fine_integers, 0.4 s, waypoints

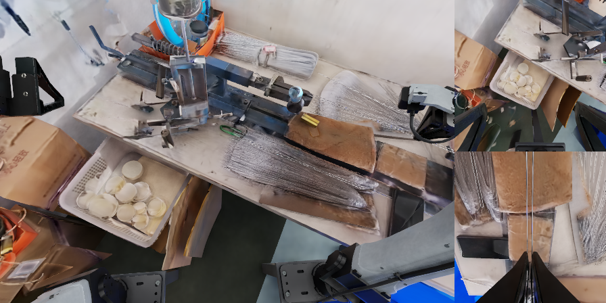R 272 -450 123, 2 4 -100, 88 -47 0, 7. L 274 279 262, 47 1 -88, 4 -100 1, 98. Camera 57 5 508, 45 -6 -89, -6 -100 3
27174,-45026,12297,-26683,-16048,-627,652,27357,27941,26185,30462,586,7556,9820

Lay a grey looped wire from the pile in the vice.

26880,-44998,11703,-26688,-16005,-250,0,27358,27933,26196,30459,578,7562,9820
